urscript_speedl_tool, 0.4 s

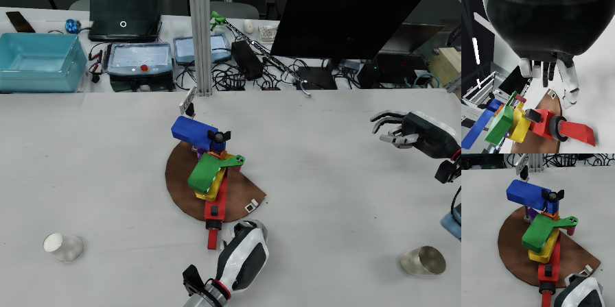R 496 614 458, -99 -5 10, 9 29 95, 76, tips -28 93 199, -27 182 198, -52 159 185, -19 106 114, -62 116 85. L 66 754 172, 4 95 32, -82 21 -53, 97, tips -65 -78 185, -61 -190 188, -84 -159 173, -37 -102 119, -79 -117 77. Camera 844, 4 86 50, 100 -5 0

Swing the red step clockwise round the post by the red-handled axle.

speedl(in_tool([0.000, 0.000, 0.000, 0.00, 0.00, 0.00]), a=5) # right
rq_move(55) # right
set_thumb([0.000, 0.000, 0.000]) # right
set_index([0.000, 0.000, 0.000]) # right
set_middle([0.000, 0.000, 0.000]) # right
set_ring([0.000, 0.000, 0.000]) # right
set_little([0.000, 0.000, 0.000]) # right
speedl(in_tool([0.006, 0.002, 0.019, 0.00, 0.00, 0.01]), a=5) # left
rq_move(1) # left
set_thumb([0.000, 0.000, 0.000]) # left
set_index([0.000, 0.000, 0.000]) # left
set_middle([0.000, 0.000, 0.000]) # left
set_ring([0.000, 0.000, 0.000]) # left
set_little([0.000, 0.000, 0.000]) # left
